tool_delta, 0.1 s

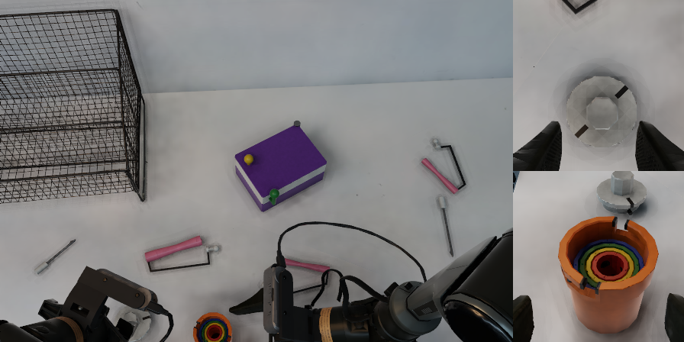R -26 737 139, -87 49 1, 2 2 100, 75. L -200 709 155, 18 92 35, 89 0 -45, 40. Camera 783, 0 87 49, 100 0 0

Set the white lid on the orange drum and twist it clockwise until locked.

R502504528499501499501 L498501523500499499500
